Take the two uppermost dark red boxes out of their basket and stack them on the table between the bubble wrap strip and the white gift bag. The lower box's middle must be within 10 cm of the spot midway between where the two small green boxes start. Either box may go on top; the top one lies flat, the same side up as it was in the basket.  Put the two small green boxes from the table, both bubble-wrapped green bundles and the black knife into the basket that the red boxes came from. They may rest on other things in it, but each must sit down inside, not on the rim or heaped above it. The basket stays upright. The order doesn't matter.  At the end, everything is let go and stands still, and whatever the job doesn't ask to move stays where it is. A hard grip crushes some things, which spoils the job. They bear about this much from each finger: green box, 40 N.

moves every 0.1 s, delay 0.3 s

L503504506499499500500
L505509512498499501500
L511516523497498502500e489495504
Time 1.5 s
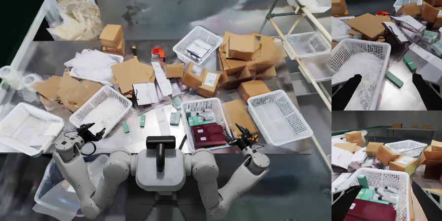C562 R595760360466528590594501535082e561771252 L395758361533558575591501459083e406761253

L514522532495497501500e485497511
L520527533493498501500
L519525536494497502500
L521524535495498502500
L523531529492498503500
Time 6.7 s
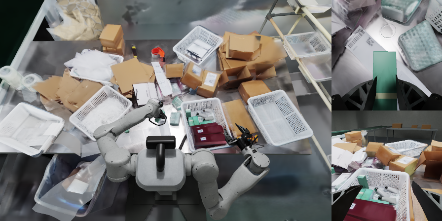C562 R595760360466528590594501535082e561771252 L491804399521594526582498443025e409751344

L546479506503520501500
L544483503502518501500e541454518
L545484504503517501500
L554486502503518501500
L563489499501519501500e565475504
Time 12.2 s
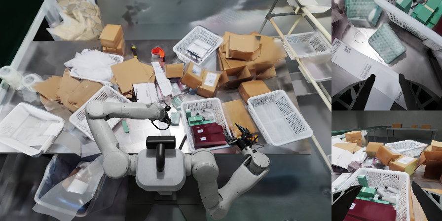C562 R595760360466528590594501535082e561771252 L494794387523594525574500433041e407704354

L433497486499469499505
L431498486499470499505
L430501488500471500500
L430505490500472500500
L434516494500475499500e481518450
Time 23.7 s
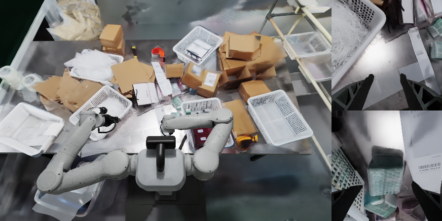C562 R510810390514588546401511509082e576728354 L416774377532586539594467494046e374713275

hold
hold
hold
hold
hold
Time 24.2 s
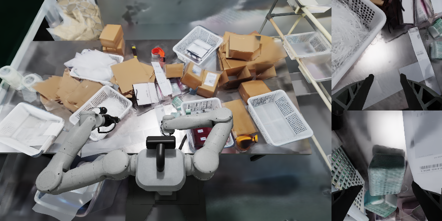C562 R510810390515587547401512508082e576727355 L416774377532586539594467494046e374712275

hold
R501504505501500498500
R501509509502500496500
R503518512501501497500
R504524513500501498500e486495507
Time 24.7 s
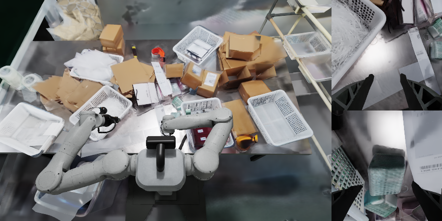C562 R510810390515587547401512508082e575727355 L416774377532586539594467494046e374711275

R506523512e488493507
R507518513
R505514508
R503510503
R501505501500499500460e494494503
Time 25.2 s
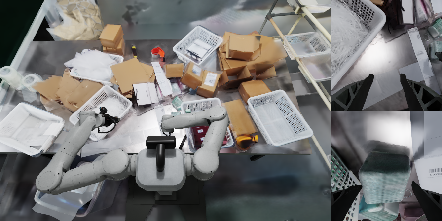C562 R512819397518585549402516509082e570727358 L416774377532586539594467494046e374711275

R500503499500500499460e494491504
R500500500500500499472
R500500500500500500473
R501500500500500500473
R501500500500500500473
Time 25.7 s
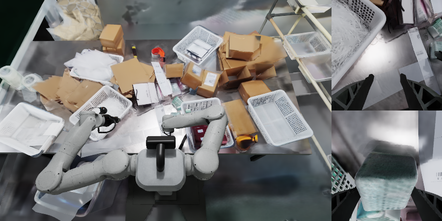C562 R513823399519585549402517509070e568726359 L416774377532586539594467494046e374711275

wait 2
R498494499
R495488498
R494479499500499501490
R495473500
R497462502e504470501
R497453502e504463500
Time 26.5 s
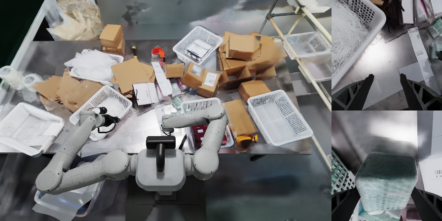C562 R512820398519585548402517509070e568724359 L416774377532586539594467494046e374711275

R498447504
R498447503
R504455504501503501490
R512463505501507501490e507469492
R533471506501515501490e513471488
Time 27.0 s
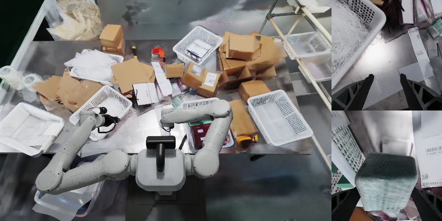C562 R512799397519586548402517509070e571711358 L416774377532586539594467494046e374711275

R552475510502522500490
R561483509500528499490
R560487510500531499490
R559490510501532500490e513491488
R558493509501532500490e510488489
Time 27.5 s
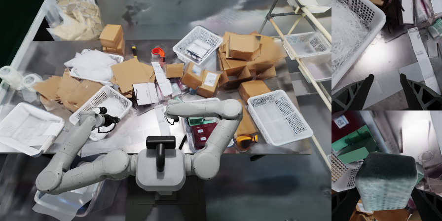C562 R529784400531586541408516535070e579699352 L416774377532586539594467494046e374711275

R560497510501532499490
R562503510501532499490
R557516508500529500490
R551527507500527500490
R533538503500521499490e491512510
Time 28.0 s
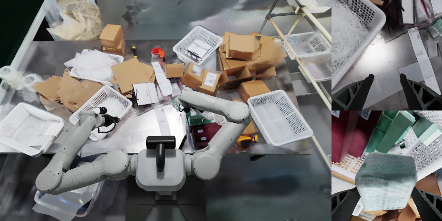C562 R560781403549585517443517580070e585697347 L416774377532586539594467494046e374711275

R518543501500515499490e485512514
R508538500499507499490
R504534499
R499530499
R499527499e490508508
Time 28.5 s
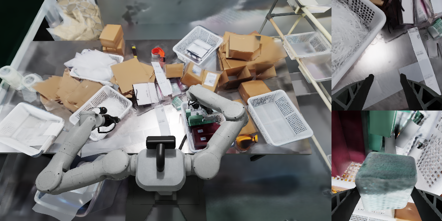C562 R578797405552585499476516596070e583702350 L416774377532586539594467494046e374711275

R499524500e489505507
R502520501
R501514499
R500509499
R499504500500500500514
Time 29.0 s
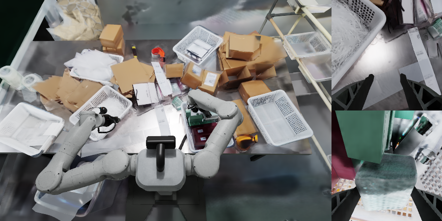C562 R578811406552585498477517596070e579708354 L416774377532586539594467494046e374711275

R499502500500500500514
R499501500500500500510e495495502
Re495495502
R500499501
R499499501
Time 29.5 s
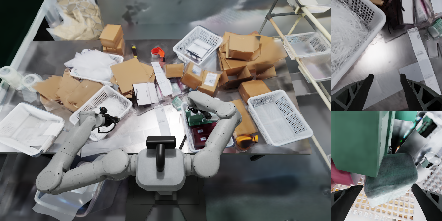C562 R578815405552585497478517596081e579710354 L416774377532586539594467494046e374711275

hold
hold
hold
hold
hold
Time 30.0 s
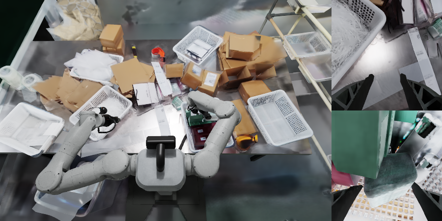C562 R578815405552585497478517596082e578709355 L416774377532586539594467494046e374711275

R497495501
R494489500
R489483500
R486480500
R486480498501500502500
